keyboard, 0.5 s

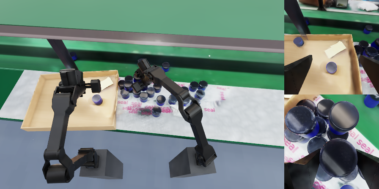R -9 845 559, -28 89 36, 78 0 63, 54. L -304 669 450, -4 65 76, 100 1 5, 86. Camera 959, -1 87 49, 100 2 0

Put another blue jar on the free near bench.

R> a31 s91 x10
